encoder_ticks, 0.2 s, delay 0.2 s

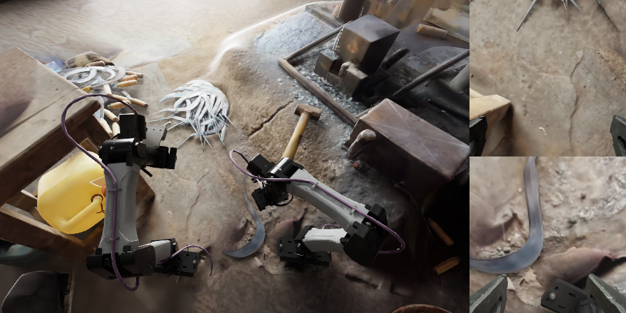R joints 53 71 61 -77 -1 22, 148 -114 162, 4 6 -100, 34 -94 -4, 57. L joints 12 74 90 -78 6 11, 279 242 306, 49 -9 -87, -20 -98 -1, 90. Camera -141 17 939, 54 -3 -84, -7 -100 -1
2647,2854,2747,1177,2036,2301,57,2187,2885,3077,1161,2115,2178,90

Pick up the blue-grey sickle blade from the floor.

2704,2910,2705,1243,2044,2342,56,2187,2885,3077,1161,2115,2178,90
